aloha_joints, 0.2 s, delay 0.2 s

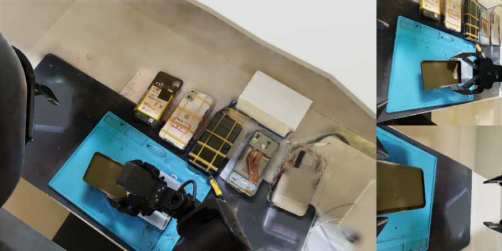R joints 5 -32 54 -97 6 5 37, 181 46 45, -5 82 -58, 100 6 -1, 77. L joints 7 83 -53 -108 20 -13 -29, 201 245 117, 3 -70 -71, -100 -4 0, 89. Camera 121 -172 872, 29 17 -94, 51 -86 0
[0.123, 1.450, -0.922, -1.891, 0.350, -0.234, -0.507, 0.83, 0.086, -0.565, 0.947, -1.697, 0.107, 0.085, 0.653, 0.72]

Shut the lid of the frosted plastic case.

[0.123, 1.450, -0.922, -1.891, 0.350, -0.234, -0.507, 0.84, 0.061, -0.479, 0.979, -1.597, 0.136, 0.074, 0.631, 0.57]
